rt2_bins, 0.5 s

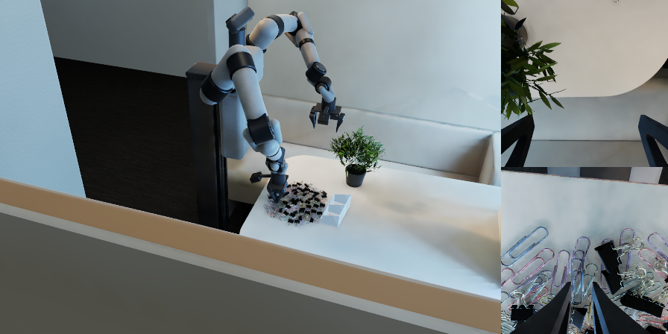R 220 -77 17, 0 0 -100, -6 100 -1, 17. L 341 192 224, -2 2 -100, -100 -3 2, 89. Base. Camera 642 -1595 1248, -27 78 -56, 94 33 0

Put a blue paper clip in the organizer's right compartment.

0 126 126 128 128 128 128 203 128 128 128 128 128 128 2 128 128 128
